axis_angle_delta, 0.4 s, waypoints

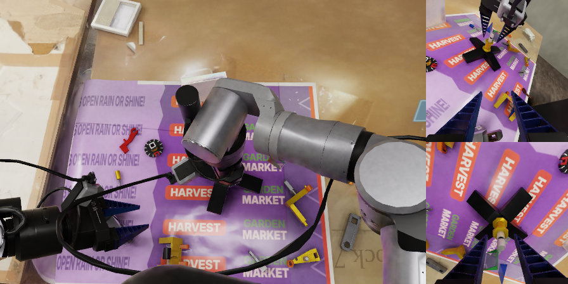R 373 20 91, -3 0 -100, 78 63 -3, 49. L 223 169 118, 43 -78 -46, -64 -62 45, 55. Camera 153 -4 862, 34 7 -94, 21 -98 0

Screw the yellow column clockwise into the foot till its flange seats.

right position: 0.1 -0.2 -1.5; rotation: -0.83 -0.34 -0.44 0.4; gripper: 4.9
left position: 0.0 0.0 0.0; rotation: 0.81 0.19 -0.56 0.1; gripper: 5.6
